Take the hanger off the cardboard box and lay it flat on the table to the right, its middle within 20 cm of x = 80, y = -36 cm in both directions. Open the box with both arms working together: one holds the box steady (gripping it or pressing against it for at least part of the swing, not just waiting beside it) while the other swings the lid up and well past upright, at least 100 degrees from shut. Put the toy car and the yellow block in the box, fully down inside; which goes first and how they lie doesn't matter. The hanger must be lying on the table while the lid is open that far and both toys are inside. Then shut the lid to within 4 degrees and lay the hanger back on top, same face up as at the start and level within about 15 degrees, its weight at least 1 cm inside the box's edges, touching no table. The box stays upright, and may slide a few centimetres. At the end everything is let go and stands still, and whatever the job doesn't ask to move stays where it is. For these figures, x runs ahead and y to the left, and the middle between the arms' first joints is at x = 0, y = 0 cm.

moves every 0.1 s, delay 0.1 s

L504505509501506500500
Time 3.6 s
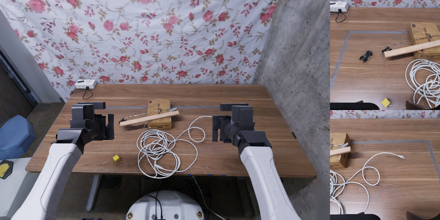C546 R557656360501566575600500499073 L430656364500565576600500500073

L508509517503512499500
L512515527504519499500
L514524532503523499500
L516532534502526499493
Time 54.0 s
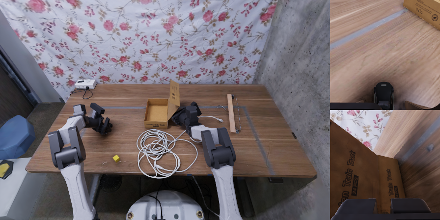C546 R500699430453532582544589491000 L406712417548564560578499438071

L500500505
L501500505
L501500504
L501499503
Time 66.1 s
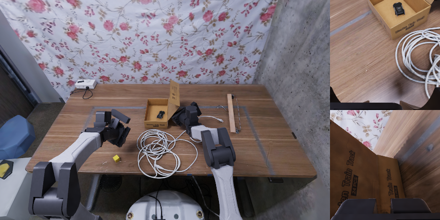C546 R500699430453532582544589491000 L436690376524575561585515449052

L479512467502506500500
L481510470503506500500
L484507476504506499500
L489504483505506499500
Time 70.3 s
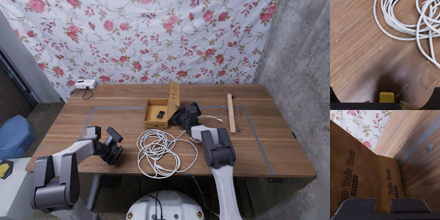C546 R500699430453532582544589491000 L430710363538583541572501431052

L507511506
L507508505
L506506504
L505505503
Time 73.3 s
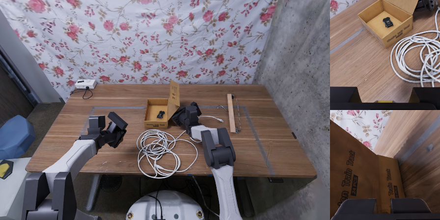C546 R500699430453532582544589491000 L440685379536564568577521440022

L517485547509483493490
L518484546510483492490
L518482547511483492490
L517481546511483491490
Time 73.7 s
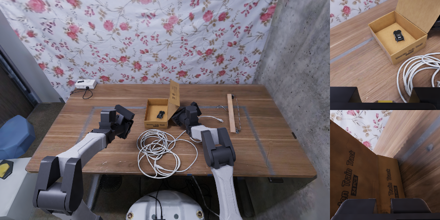C546 R500699430453532582544589491000 L447684392530558576585519451022

L518481546510483491490
L518482546510482491490
L518482545510483491490
L518484544509483491490
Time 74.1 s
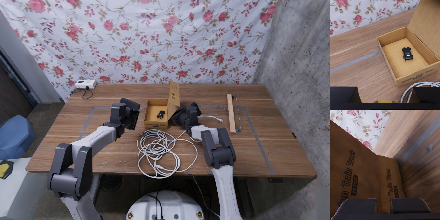C546 R500699430453532582544589491000 L455682408523550584593514466022

L518484543509483491490
L517485542509483491490
L518485541509483491490
L518486541508483491490
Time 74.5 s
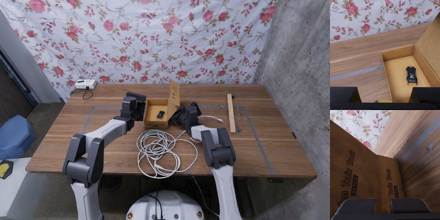C546 R500699430453532582544589491000 L462680421514543589598509480022

L518487540508483491490
L517488539507483491490
L517490538506483491490
L516493536505484492490
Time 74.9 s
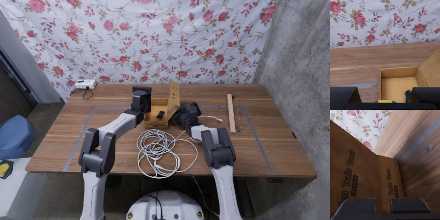C546 R500699430453532582544589491000 L469677433506535594600502492021

L515502533502484493490
L515511530500484494490
L513517526498485495490
L506535514493488498490
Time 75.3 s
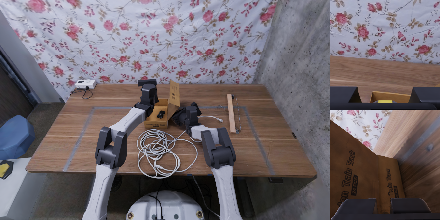C546 R500699430453532582544589491000 L478673449496524597599492506021

L500549504489491501490
L495549497488493503490
L494552495488495504490
L494549494489497504490
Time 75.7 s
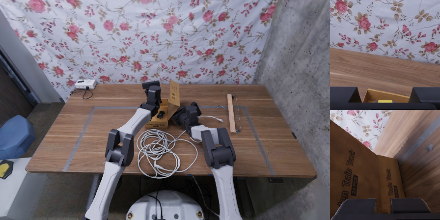C546 R500699430453532582544589491000 L479685451490531595599492513021

L496536495492497504490
L496534495493498503490
L496531495493498503490
L497530495493498503490
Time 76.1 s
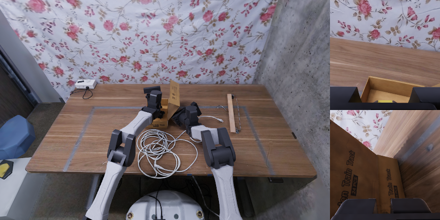C546 R500699430453532582544589491000 L478694451489535593599495514021

L497526495494498503490
L497525495494498503490
L497521495495498503490
L497519495495498503490
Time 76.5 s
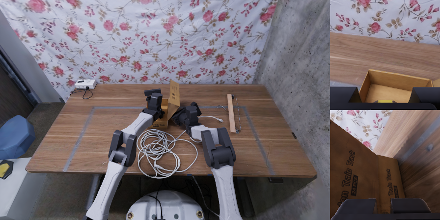C546 R500699430453532582544589491000 L478699450488538592599496514021

L497518495495498502490
L497518495495499502490
L497518495495499502490
L497518495495499503490
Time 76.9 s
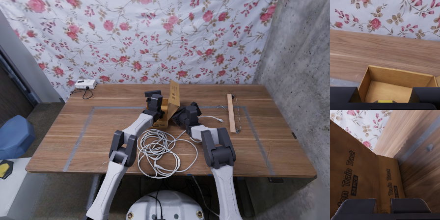C546 R500699430453532582544589491000 L478702450488539591599497514021

L497517495496499502490
L497516495496499502490
L498513496496499502490
L497512496496499502490
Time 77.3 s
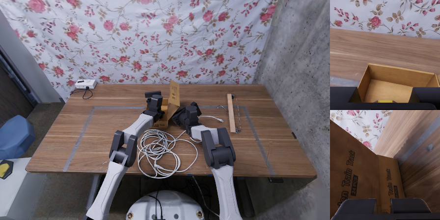C546 R500699430453532582544589491000 L478703450488540591599497514021

L497512496496499502490
L497511495496499502490
L498509496497499502490
L498507497498499502490
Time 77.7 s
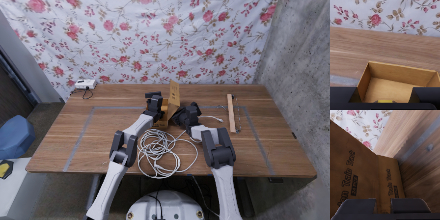C546 R500699430453532582544589491000 L477705449487541590599498514021

L499505498
L500502499
hold
L501498500
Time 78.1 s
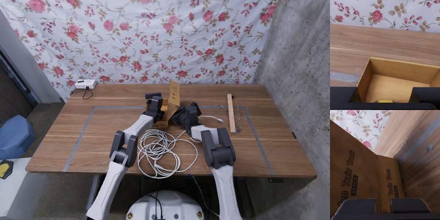C546 R500699430453532582544589491000 L477707449486543589599500515021

L502497500
L502497501
L501497501
L500497501
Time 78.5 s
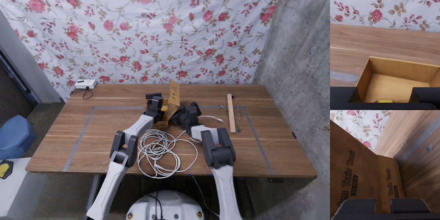C546 R500699430453532582544589491000 L477707449486543589599500515021

L500497501
L500497501
L500497501
L500497501501500499518
L500497501501500499518
L500498501501500499517
L500498501
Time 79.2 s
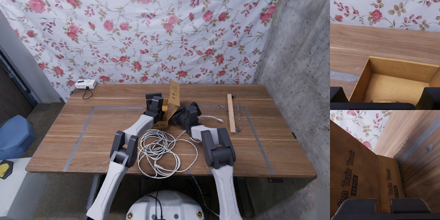C546 R500699430453532582544589491000 L477707449486543589599500515040

L500497501
L500498501
L500498501
L500498501
L500483501503500499500
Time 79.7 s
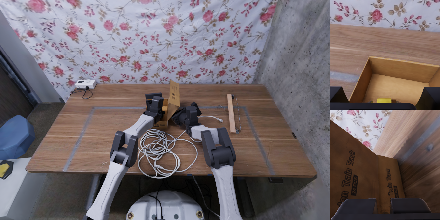C546 R500699430453532582544589491000 L477707449486543589599500515039

L500468501505500498500
L499468501504500498500
L500451502507500497500
L501434503510500496500
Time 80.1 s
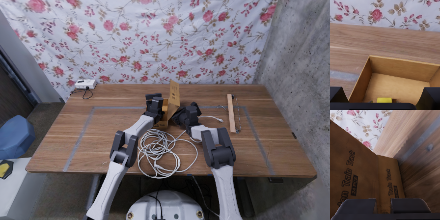C546 R500699430453532582544589491000 L477707449486542590599500515039

L501434503510500496500
R510500500 L500428502511500495500
R521500500 L500430501510500495500
R520500500 L499443500508500496500
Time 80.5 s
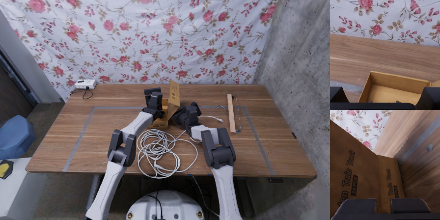C546 R501699430453532582544589491000 L478692450487535593599495515039

R527500499 L493451488505505498500
R530498499 L487456476502511500500
R523497498 L488459475501512500500
R522492497501497499500 L486455476503515500500
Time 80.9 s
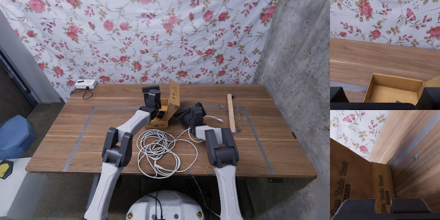C546 R510701430455533583544589488000 L476687442493539592600497509039

R521487496502496498500 L484457475503517500500
R519486494502496498500 L485468472501517501500
R516476492503497497500 L486472470500518501500
R513466490504497495500 L487474467499520502500
